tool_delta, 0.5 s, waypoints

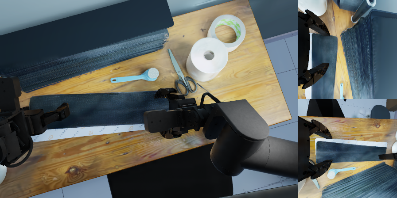R 32 860 97, -42 90 13, -11 -20 97, 86. L -295 854 112, 7 91 42, 99 -12 8, 105. Camera 875, 0 99 16, 100 0 0

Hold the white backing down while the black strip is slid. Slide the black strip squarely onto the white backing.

R498500501500499500499 L537585517508501505500
